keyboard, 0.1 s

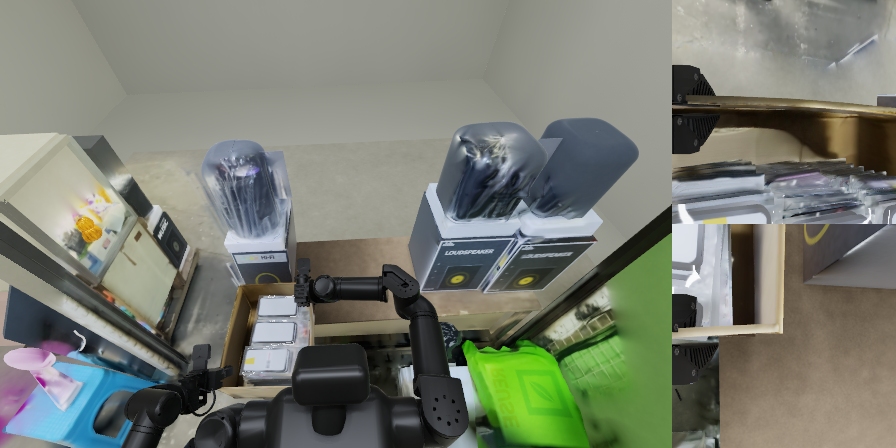R -133 1102 531, -1 96 27, 100 0 5, 7. L -437 1128 278, -1 91 41, 100 -1 4, 6. Camera 1329, -2 75 66, 100 3 0

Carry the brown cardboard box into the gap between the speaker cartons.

R> r4 x7 L> r4 s1 x6
